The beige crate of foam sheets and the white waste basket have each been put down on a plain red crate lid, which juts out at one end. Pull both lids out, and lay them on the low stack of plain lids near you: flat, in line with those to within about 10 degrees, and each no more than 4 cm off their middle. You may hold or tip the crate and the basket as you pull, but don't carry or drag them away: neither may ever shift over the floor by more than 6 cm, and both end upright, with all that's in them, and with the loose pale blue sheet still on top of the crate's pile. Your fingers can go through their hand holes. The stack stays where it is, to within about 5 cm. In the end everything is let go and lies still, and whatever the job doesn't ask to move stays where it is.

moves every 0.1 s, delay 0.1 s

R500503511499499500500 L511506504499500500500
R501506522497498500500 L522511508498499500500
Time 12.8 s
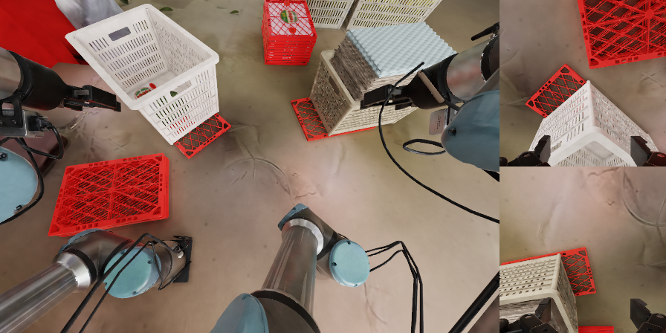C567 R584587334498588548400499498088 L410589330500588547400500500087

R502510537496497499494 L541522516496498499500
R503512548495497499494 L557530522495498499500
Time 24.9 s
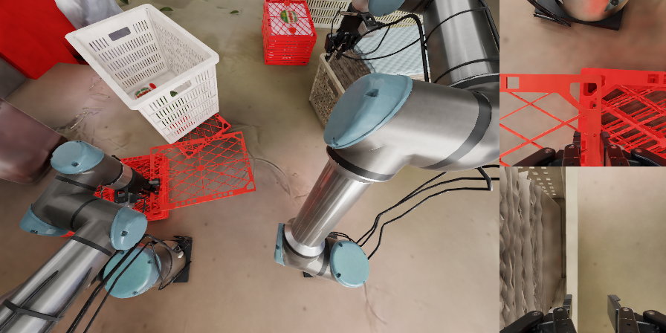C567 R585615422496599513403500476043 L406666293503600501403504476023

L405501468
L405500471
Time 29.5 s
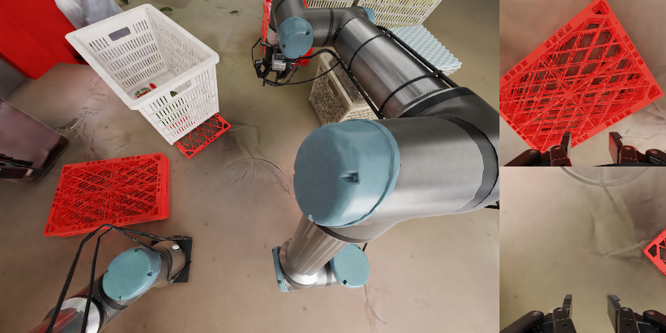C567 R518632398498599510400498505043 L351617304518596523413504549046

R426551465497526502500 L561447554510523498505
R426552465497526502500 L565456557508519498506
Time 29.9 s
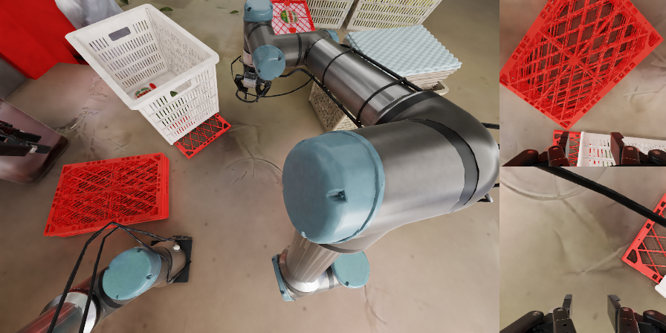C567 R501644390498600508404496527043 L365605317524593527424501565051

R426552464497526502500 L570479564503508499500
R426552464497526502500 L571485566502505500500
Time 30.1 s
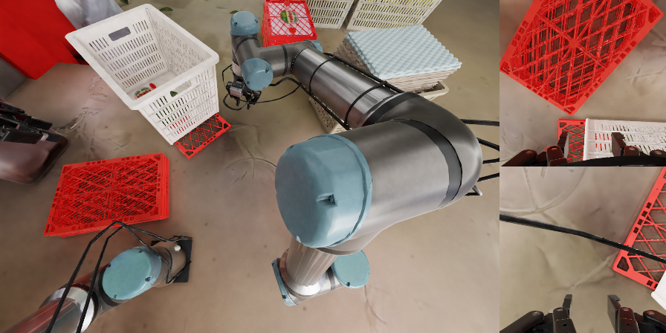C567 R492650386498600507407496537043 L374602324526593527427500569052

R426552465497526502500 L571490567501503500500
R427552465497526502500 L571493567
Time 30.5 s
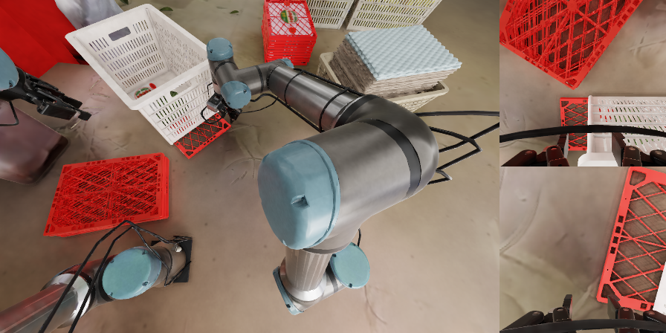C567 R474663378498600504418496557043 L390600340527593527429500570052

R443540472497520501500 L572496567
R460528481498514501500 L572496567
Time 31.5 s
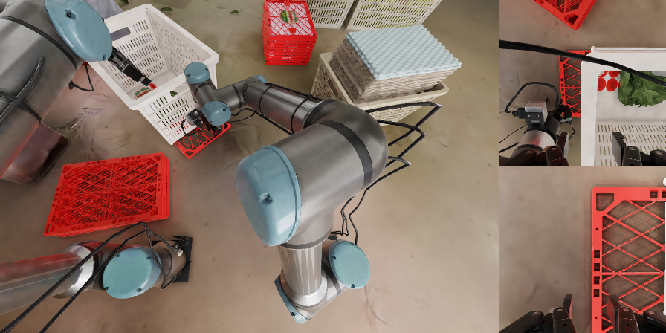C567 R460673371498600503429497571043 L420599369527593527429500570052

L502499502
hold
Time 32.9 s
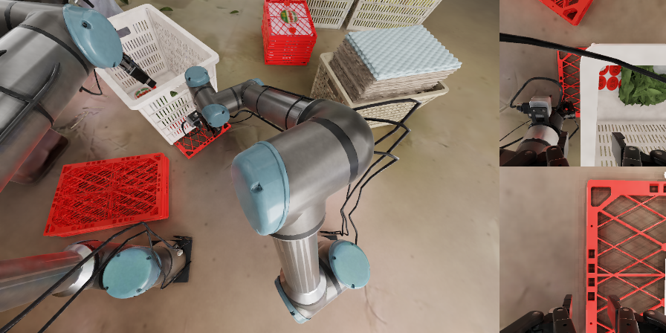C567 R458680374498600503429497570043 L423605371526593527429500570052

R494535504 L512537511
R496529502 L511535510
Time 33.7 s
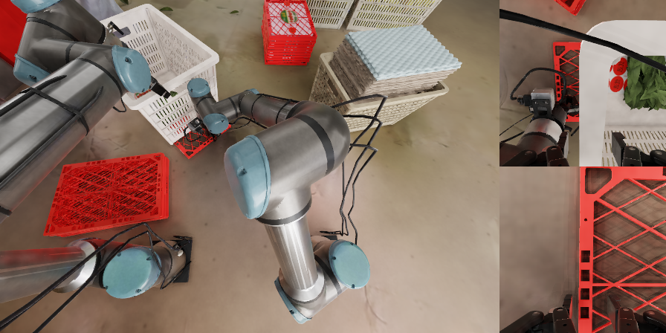C567 R456690375498600503429496570043 L426618375526592527428500570052

R499502499499500500460 L502503501500500500460
L502502501
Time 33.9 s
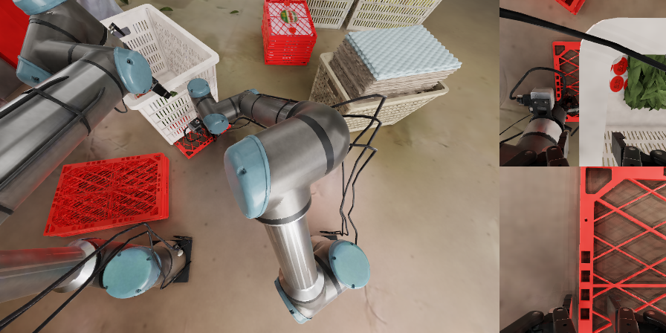C567 R456691375498600502429497570035 L427618375526592528428500570040

R500501500500500500466 L501501500500500500460
R500500500500500500476 L502501500500500499473
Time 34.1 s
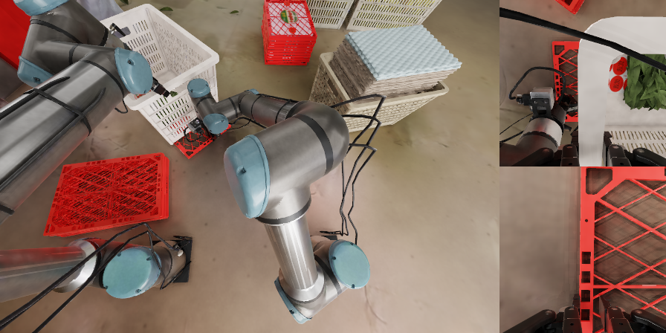C567 R456691375498600502429497570024 L427618375526592528428499570026

R500500500500500500476 L501501500500500499473
R500500500500500500477 L501501500500500500473
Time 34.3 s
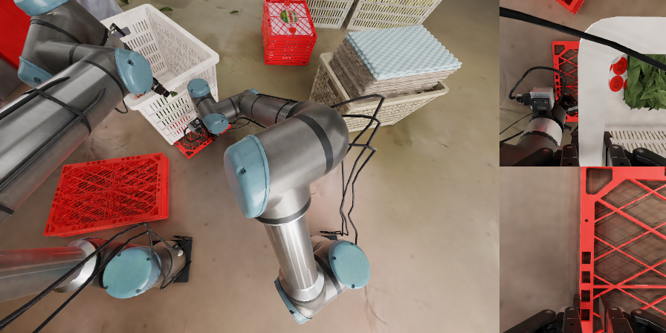C567 R456691375498600502429497570024 L427618375526592528428499570026

hold
hold
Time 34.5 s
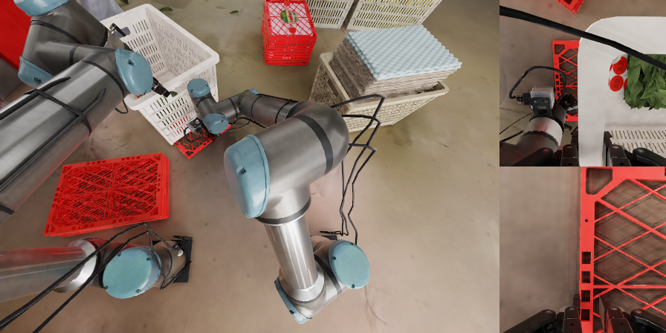C567 R456691375498600502429497570024 L427618375526592528428499570027

L497495503498500498490
L493488507497500497490
L488480511495500495490
L483473515494500494490
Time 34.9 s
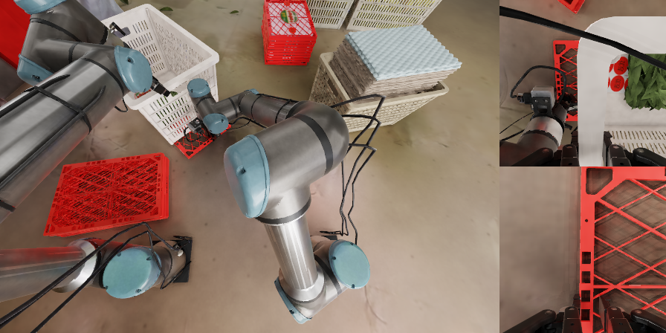C567 R456691375498600502429497570024 L426617376528592526428502570027

R503495497 L482471516494500494490
R507489493499500499490 L482470516494500494490
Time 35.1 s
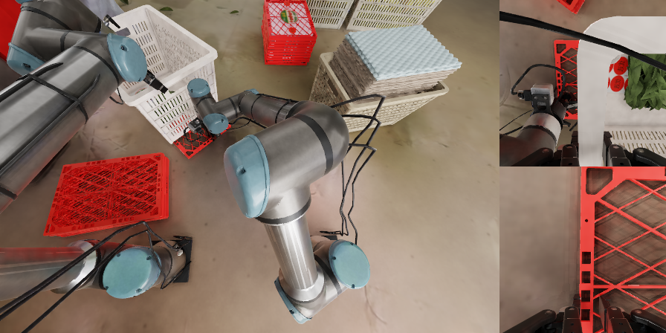C567 R456691375498600502429497570024 L424614378530592524428505570027

R522488479 L486476512496500495490
R536488465 L490483509497500497490
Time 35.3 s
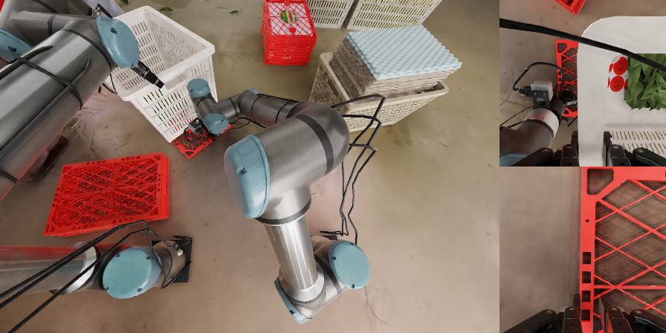C567 R457690373498600501429498570024 L422611380532592521429509569027

R551490453 L494490505
R560492444 L496494503
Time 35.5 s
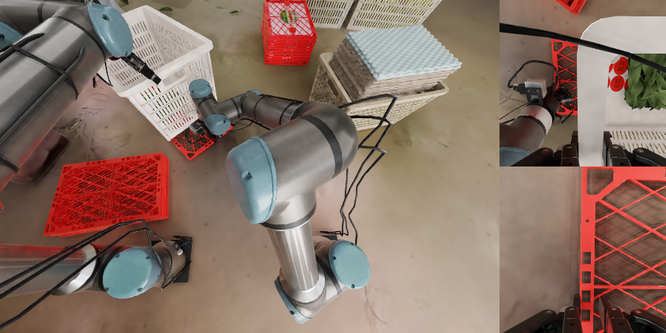C567 R462689369499600501428499570024 L421609381534592520429511569027

R566494438 L497497501
R569495435 L498498501
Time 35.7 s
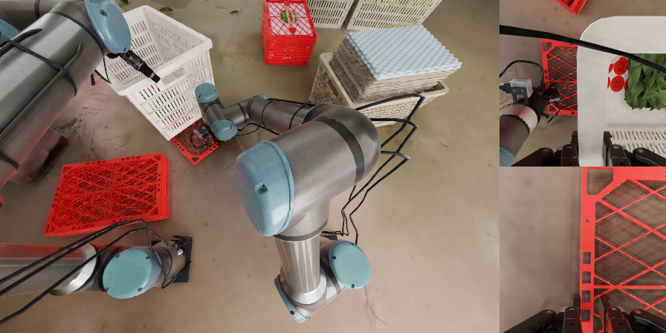C567 R469688362499600501428499570024 L421609381534592520429511569027

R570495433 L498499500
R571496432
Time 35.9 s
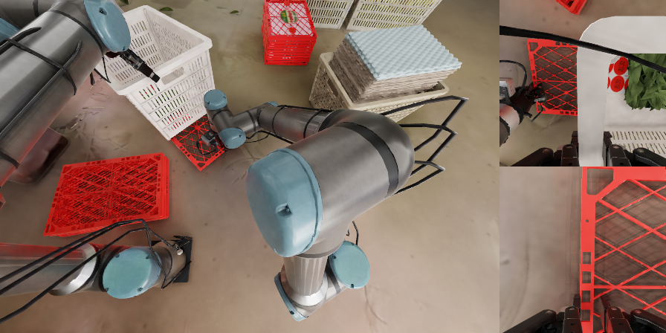C567 R477687354499600501428499570020 L421608381534592520429511569027

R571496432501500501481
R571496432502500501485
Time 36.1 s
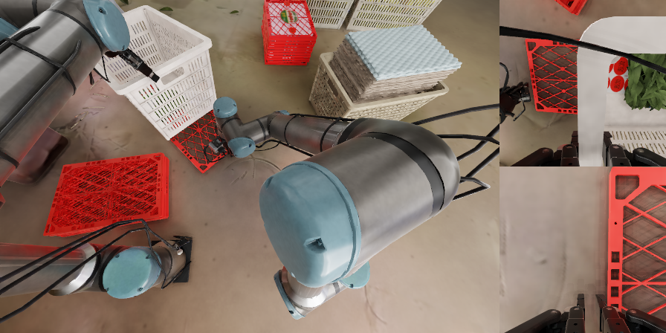C567 R486687346499600501428499570011 L421608381534592520429511569027

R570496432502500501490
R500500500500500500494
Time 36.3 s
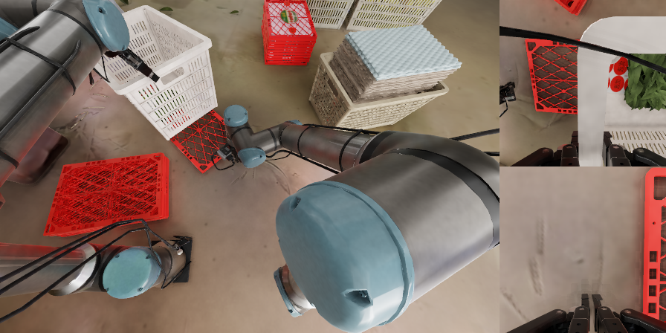C567 R494686337498600501428498570002 L421608381534592520429511569027

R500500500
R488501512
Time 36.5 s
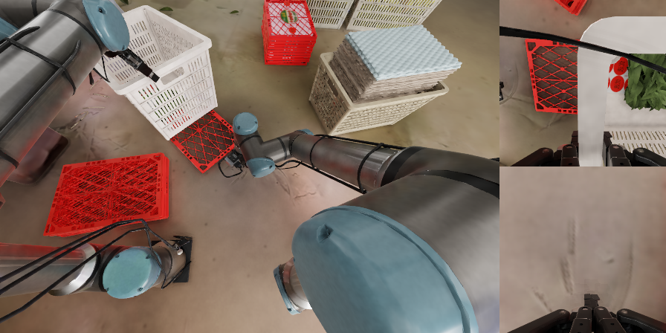C567 R496686336498600501428498570001 L421608381534592520429511569027

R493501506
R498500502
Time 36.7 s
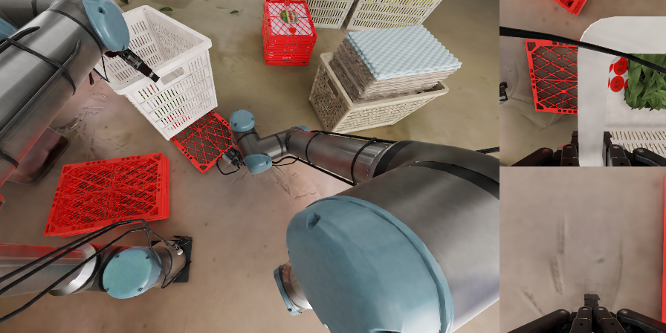C567 R495687337499600501428498570001 L421608381534592520429511569027

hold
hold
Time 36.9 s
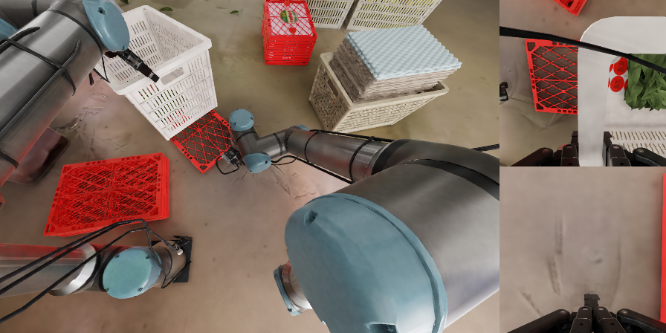C567 R494687337499600501428499570001 L421608381534592520429511569027

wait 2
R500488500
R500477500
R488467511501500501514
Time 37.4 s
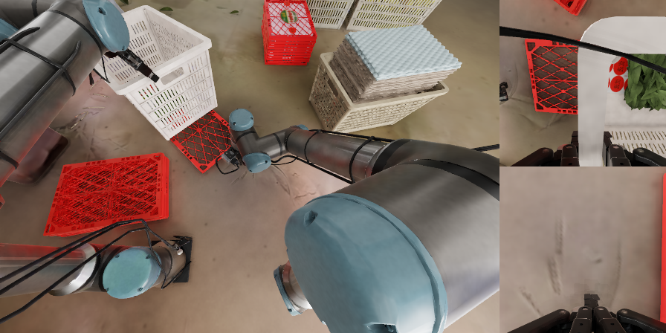C567 R494685337499600501428499570001 L421608381534592520429511569027

R476461523501500501513
R462469537501500501531
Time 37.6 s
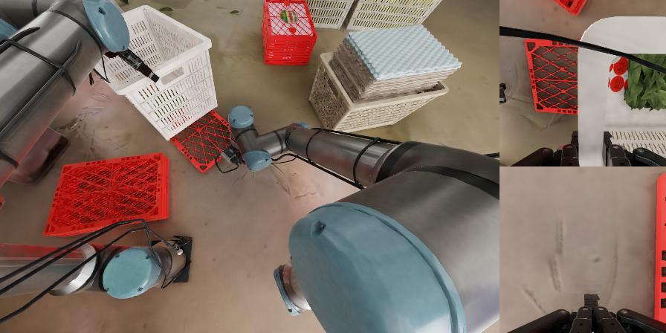C567 R493681339499600501428498570001 L421608381534592520429511569027

R450478548501500501531
R451488548501500501534
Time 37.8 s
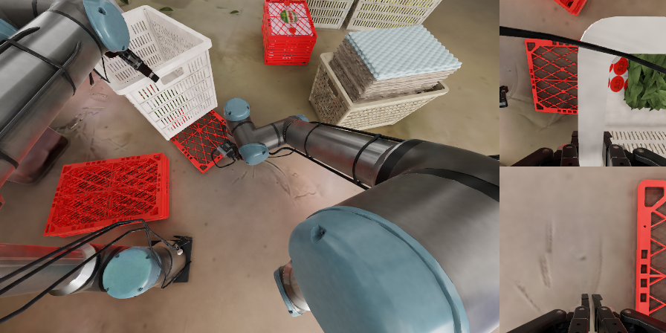C567 R488677344498600502428498570015 L421608381534592520429511569027

R454494544501500501526
R467498531501500500520
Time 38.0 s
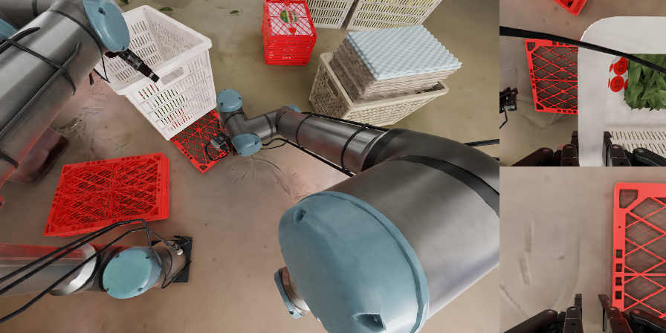C567 R482676350498600502428497570032 L421608381534592520429511569027

R478499520500500500508
R488500511500500500505
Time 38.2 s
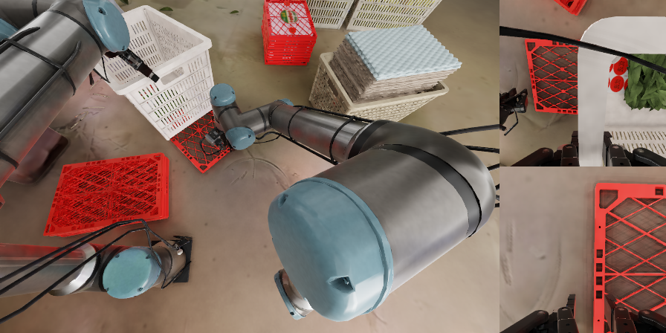C567 R478676353498600503428497570041 L421608381534592520429511569027

R494500505
R497501502
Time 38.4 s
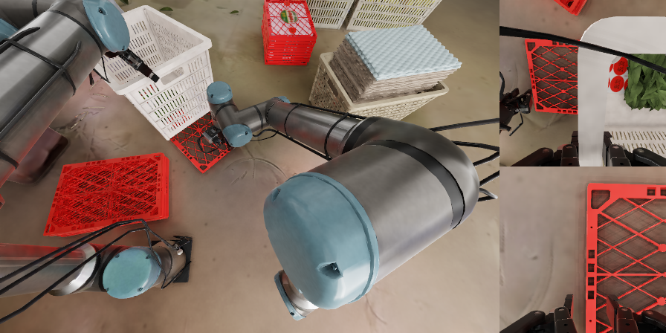C567 R477676355498600502428497570041 L421608381534592520429511569027

hold
hold
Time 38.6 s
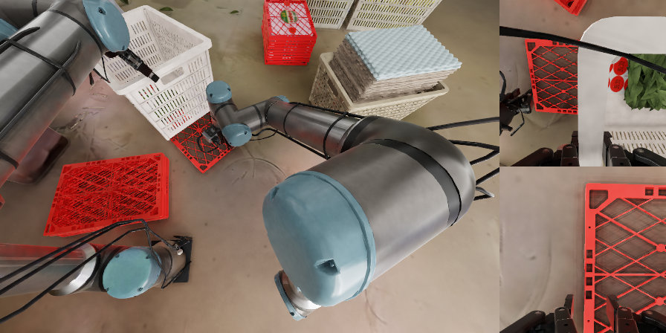C567 R477676355498600502428497570041 L421608381534592520429511569027

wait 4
R499508502
R497516503
R495527504
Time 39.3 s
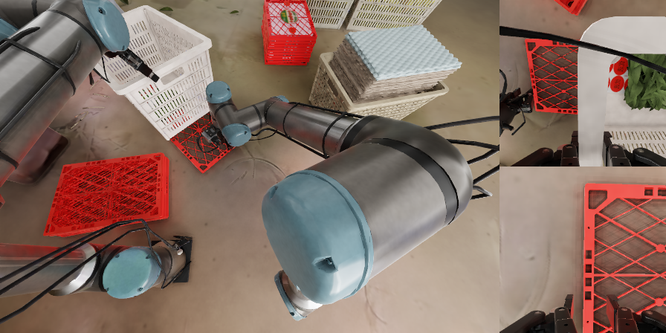C567 R476677355498600502428497570041 L421608381534592520429511569027

R495536504
R496536503
